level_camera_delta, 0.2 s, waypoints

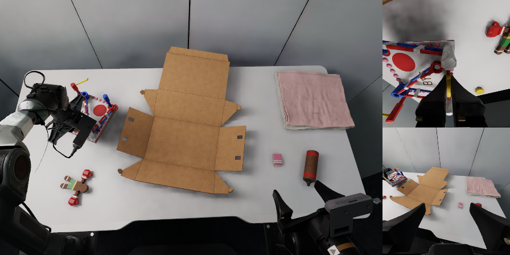R 267 596 110, -20 47 86, 98 2 22, 100. L -350 770 342, -13 99 8, -38 2 -93, 7. Camera 859, 3 91 41, 100 -3 0

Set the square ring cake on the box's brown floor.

L535470525510496497493
